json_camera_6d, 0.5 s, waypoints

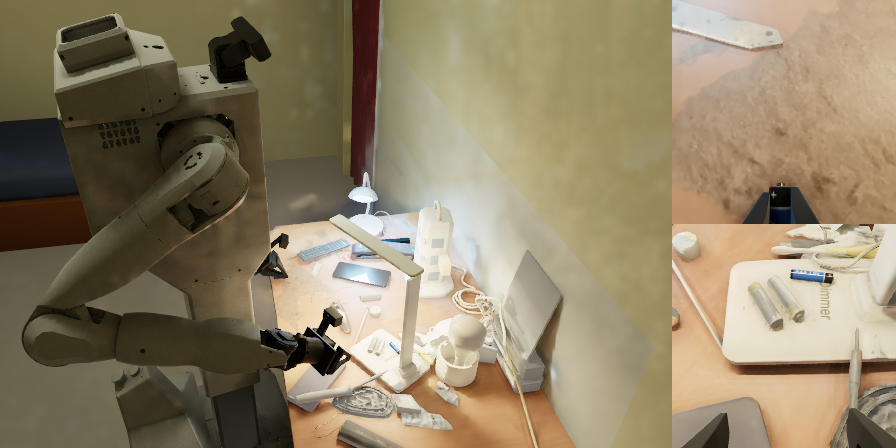R 8 303 1376, 62 18 76, 64 43 -63, 54. L -161 153 1757, 67 58 47, 9 56 -83, 9. Camera 1141, 0 -83 -56
{"right": {"position": [0.008, 0.303, 1.376], "rotation": [0.444, -0.883, -0.154, 0.644, 0.433, -0.631], "gripper": 0.054}, "left": {"position": [-0.161, 0.153, 1.757], "rotation": [0.740, -0.594, -0.317, 0.092, 0.556, -0.826], "gripper": 0.009}}

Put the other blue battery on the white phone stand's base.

{"right": {"position": [0.008, 0.303, 1.376], "rotation": [0.444, -0.883, -0.154, 0.643, 0.434, -0.631], "gripper": 0.054}, "left": {"position": [-0.112, 0.131, 1.712], "rotation": [0.706, -0.487, -0.514, -0.206, 0.553, -0.807], "gripper": 0.000}}
